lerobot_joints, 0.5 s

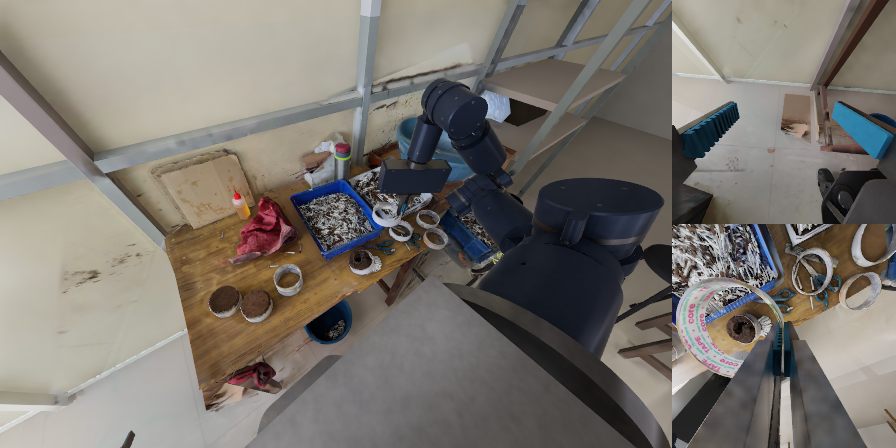R joints 156 -45 54 114 89 -129 -83, 369 -482 196, -1 2 -100, -58 -81 -1, 2. L joints -49 -92 104 -120 24 36 -19, 414 424 -108, 72 -1 -69, 0 -100 1, 92. Torso joints 557. Base. Head -38 50. Camera 139 -50 656, 51 -41 -76, -62 -78 1
{"right_j1.pos": 156.4, "right_j2.pos": -45.5, "right_j3.pos": 54.0, "right_j4.pos": 113.7, "right_j5.pos": 89.4, "right_j6.pos": -129.2, "right_j7.pos": -83.2, "right_grip.pos": 2, "left_j1.pos": -49.5, "left_j2.pos": -92.3, "left_j3.pos": 104.2, "left_j4.pos": -119.8, "left_j5.pos": 24.2, "left_j6.pos": 35.7, "left_j7.pos": -19.1, "left_grip.pos": 100, "t1.pos": 556.7, "forward.pos": 0.0, "left.pos": 0.0, "turn_left.pos": 0.0, "pan.pos": -38.0, "tilt.pos": 49.9}

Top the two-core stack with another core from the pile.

{"right_j1.pos": 156.7, "right_j2.pos": -68.0, "right_j3.pos": 40.9, "right_j4.pos": 98.6, "right_j5.pos": 75.6, "right_j6.pos": -121.1, "right_j7.pos": -90.3, "right_grip.pos": 0, "left_j1.pos": -49.5, "left_j2.pos": -92.4, "left_j3.pos": 104.3, "left_j4.pos": -119.8, "left_j5.pos": 24.2, "left_j6.pos": 35.7, "left_j7.pos": -19.1, "left_grip.pos": 100, "t1.pos": 556.7, "forward.pos": 0.0, "left.pos": 0.0, "turn_left.pos": -0.1, "pan.pos": -37.9, "tilt.pos": 49.9}
